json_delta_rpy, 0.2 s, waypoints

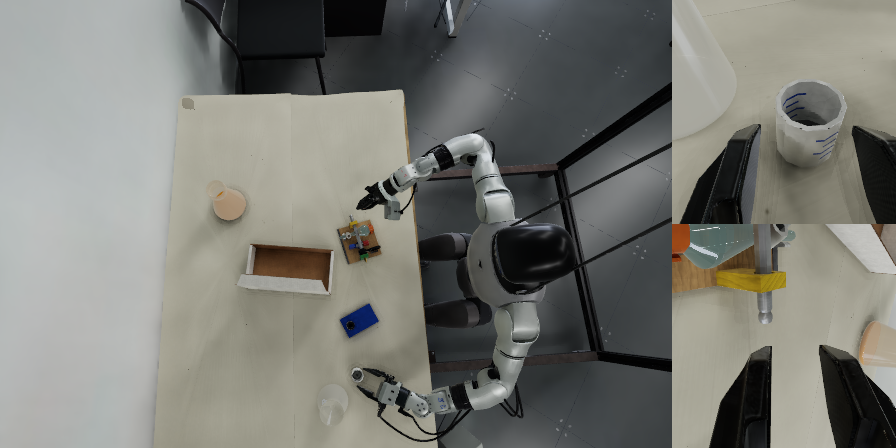R 308 -227 87, 73 28 -63, 63 11 77, 23. L 356 260 28, 82 -45 -35, -48 -88 1, 45. Camera 417 89 1143, -2 -25 -97, -100 10 0

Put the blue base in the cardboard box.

{"right": {"position": {"x": 0.2, "y": 0.1, "z": 0.3}, "rotation": {"roll": 0.0, "pitch": -0.1, "yaw": 0.1}, "grip": 0.29}, "left": {"position": {"x": 5.2, "y": -5.6, "z": -9.4}, "rotation": {"roll": 0.0, "pitch": 0.1, "yaw": -0.4}, "grip": 0.55}}
